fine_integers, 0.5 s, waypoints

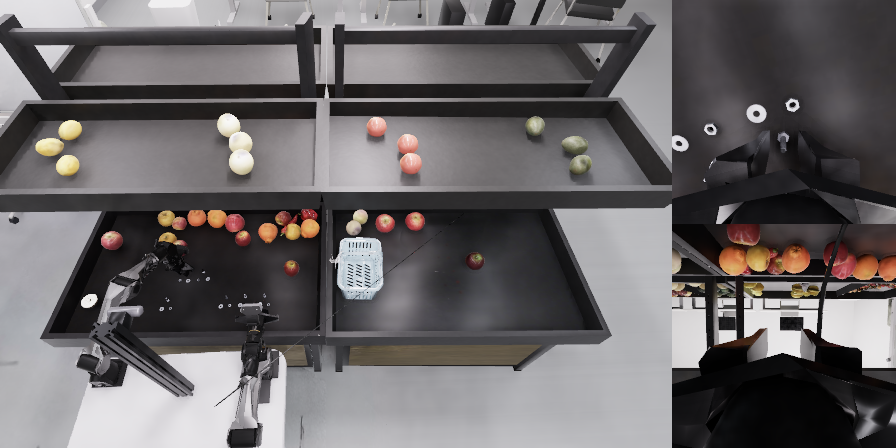R 188 -295 274, 94 -1 -34, 1 100 -1, 29. L 483 135 25, 0 -1 -100, 32 95 -1, 29. Camera -445 -565 1627, 60 -2 -80, -4 -100 0
18829,-29525,27378,31,19165,-124,2913,48275,13533,2521,5095,30970,-166,2881

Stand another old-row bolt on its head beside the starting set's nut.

18820,-29516,27382,52,19165,-120,2966,48679,13485,1866,5087,30911,-180,2829
